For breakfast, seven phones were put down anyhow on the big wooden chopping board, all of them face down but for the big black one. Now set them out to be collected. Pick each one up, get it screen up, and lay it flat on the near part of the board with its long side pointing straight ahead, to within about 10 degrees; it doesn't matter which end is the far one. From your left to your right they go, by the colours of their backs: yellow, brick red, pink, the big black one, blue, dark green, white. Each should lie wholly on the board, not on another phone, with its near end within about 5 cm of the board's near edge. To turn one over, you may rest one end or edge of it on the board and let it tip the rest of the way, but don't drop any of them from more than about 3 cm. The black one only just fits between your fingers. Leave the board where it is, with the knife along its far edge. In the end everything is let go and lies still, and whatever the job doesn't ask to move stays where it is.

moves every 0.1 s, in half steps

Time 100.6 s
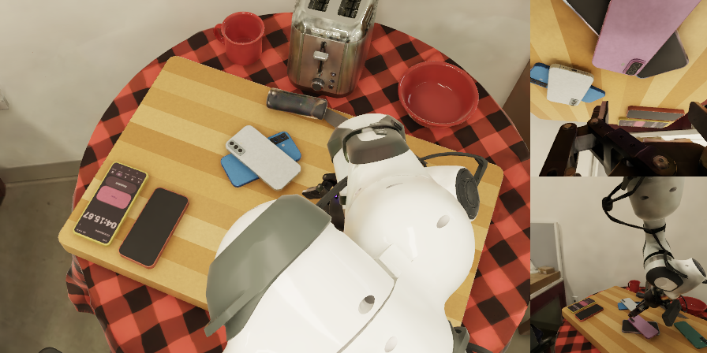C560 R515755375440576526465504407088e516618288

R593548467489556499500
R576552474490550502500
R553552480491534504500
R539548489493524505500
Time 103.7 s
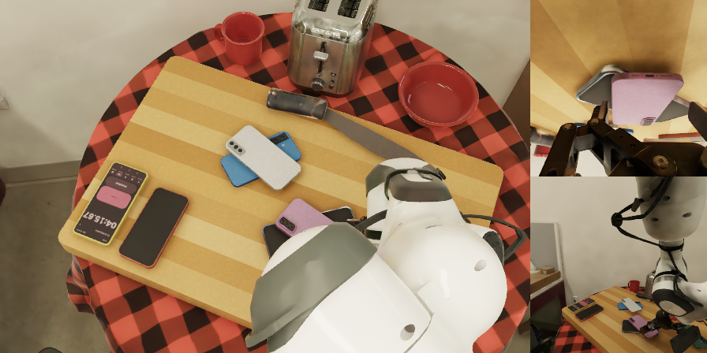C560 R530768370448577537440498420088e523626285

R503526506
R505524507
R505522507
R507518508
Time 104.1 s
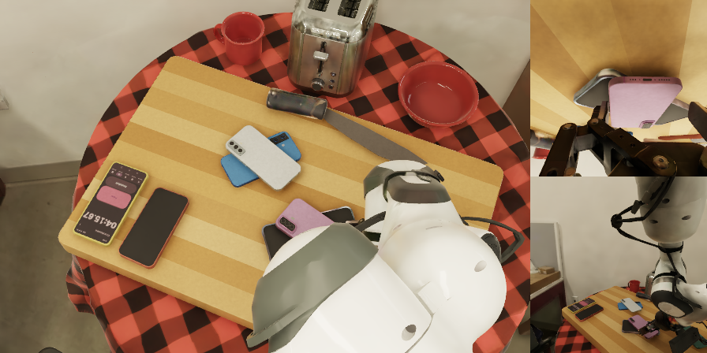C560 R529769370448577537440498420088e523627285

R507516508
R509514509
R509514509
R506512510
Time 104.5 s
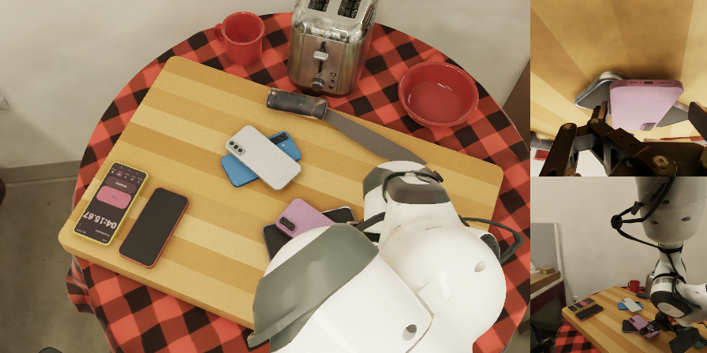C560 R530770370449578537439498421088e523627285

R504510509
R503506508
R503504506
R503502504
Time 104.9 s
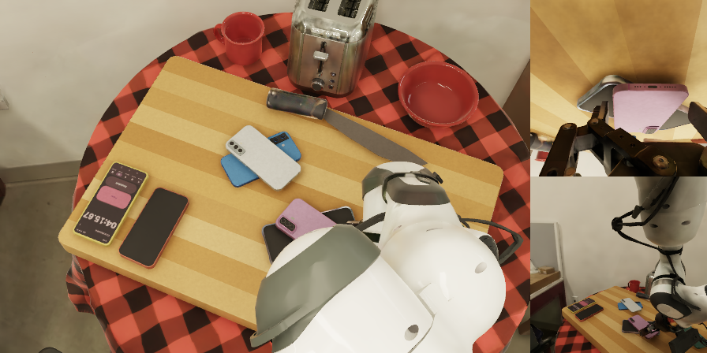C560 R530771371450578538439499421088e523628286

hold
hold
hold
hold
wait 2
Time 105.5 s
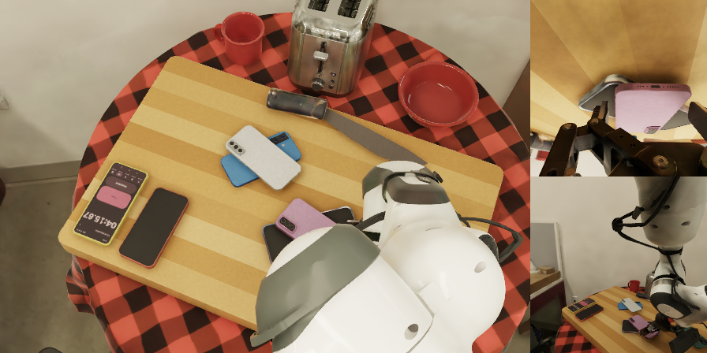C560 R530771372450578538439500421088e523628286

hold
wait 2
R502500496500500500460
R502500496500500500460
R502500496500500500460
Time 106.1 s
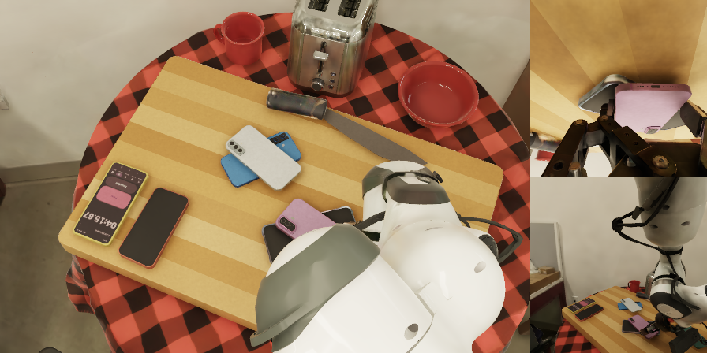C560 R530771372450578538439500421073e523628286

R501500498500500500460
R499500497500500500460
R499500497500500500460
R499500497500500500460
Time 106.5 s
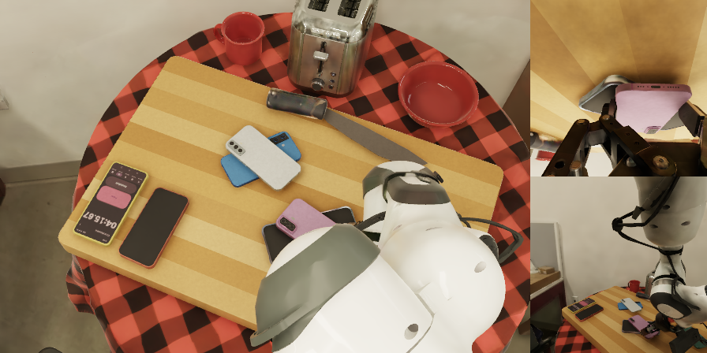C560 R530771371450578538439500421072e523628286

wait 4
R499488497
R497478496
R488444496496502498490
R478408495496504495490
R461388493482518482490
R445378489471532469490
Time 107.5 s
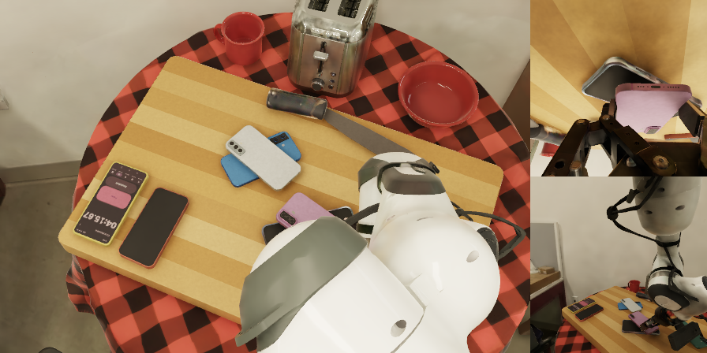C560 R530764372455580539436500424072e518621286

R431390485459538461490
R421402479455540461490
R430418475456540464490
R445432472458538467490
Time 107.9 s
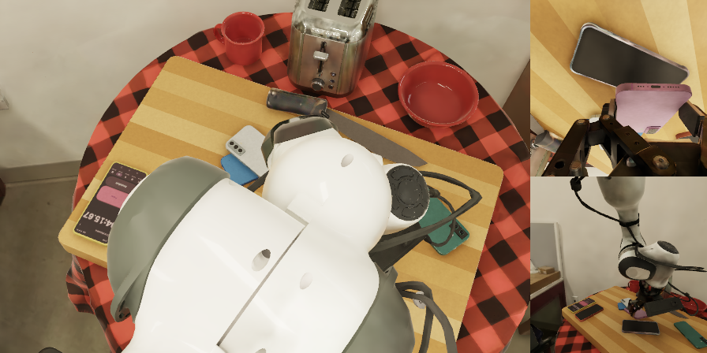C560 R519753372476593527423499436072e499605292

R461444471463534472490
R469452473466534474490
R469458477465534475490
R464460479465534477490
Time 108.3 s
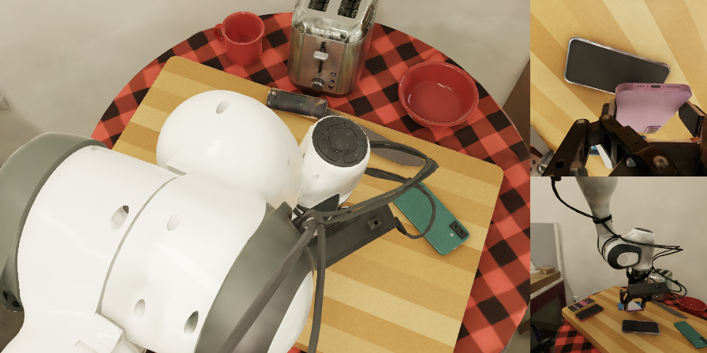C560 R515748370493599512414500449072e481599295

R452460480457538478490
R446460479450542479490
R442458481444546478490
R444458487439548478490
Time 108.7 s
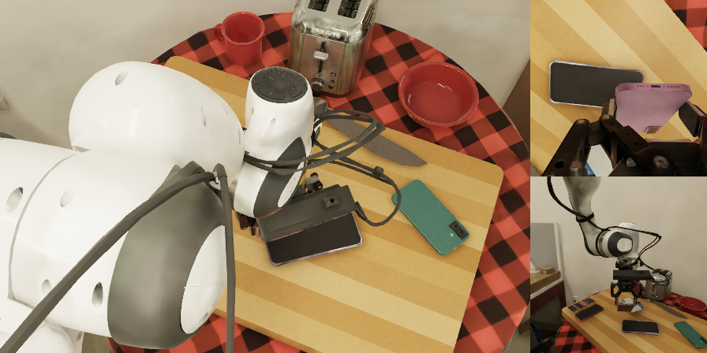C560 R505744366501599487406497467072e469597298

R447462489437550479490
R455470490436548480490
R463480492433548481490
R467488494432546483490
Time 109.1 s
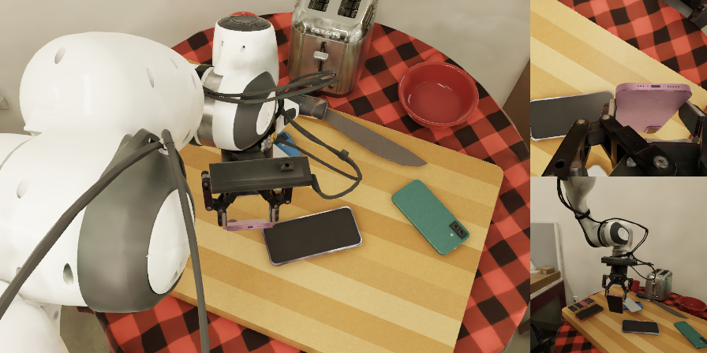C560 R494738363499591458401494490072e463601303

R463494497430546487490
R454498501430546491490
R446500504429546497490
R443504506428546501490
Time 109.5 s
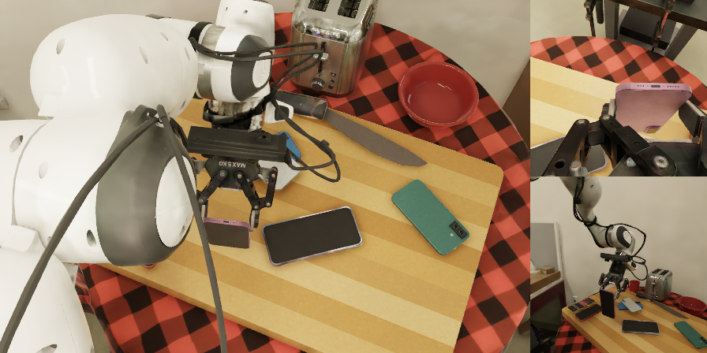C560 R485735361488572432401496513072e462615315

R443508506430546504490
R445512506430544509490
R450518506439538509490
R456522507448530509490
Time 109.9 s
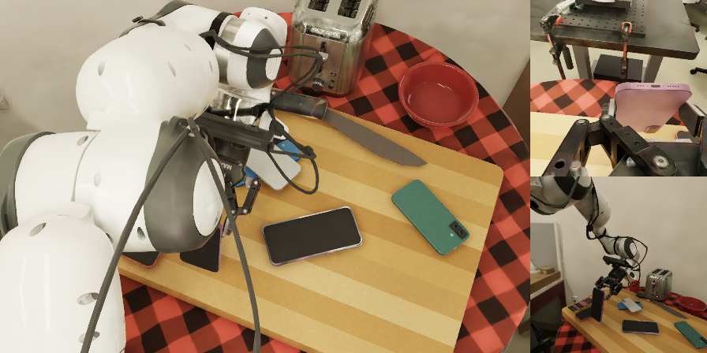C560 R475737359469547417406496534072e466635325

R465524507464518504490
R472522506475510501490
R480518508484506496490
R486512506489504495490
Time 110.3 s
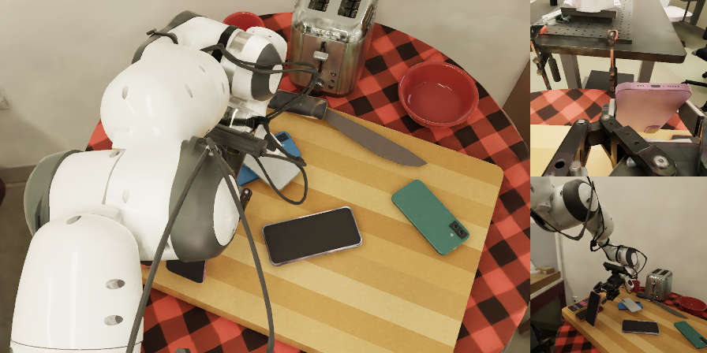C560 R470742360464538415407496538072e468647328

R491510504489504495490
R496510500489504495490
R498510499489506495490
R501508498491506495490
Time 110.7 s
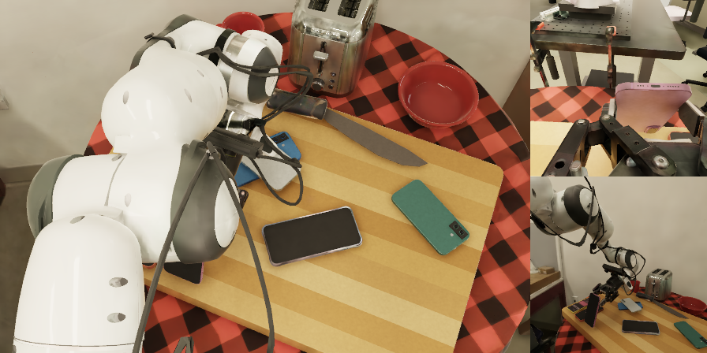C560 R469745360464538415407496537072e468650328

R501502498491506495490
R503498499492506494490
R504494500492506494490
R504494500492506494490
R503494499492506494490
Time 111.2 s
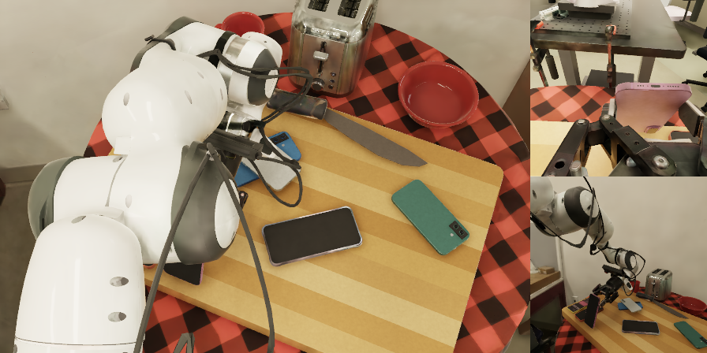C560 R468745360464538415407497538072e468651328

R503494499491506495490
R503494499493504496490
R504496497495502497490
R505498498
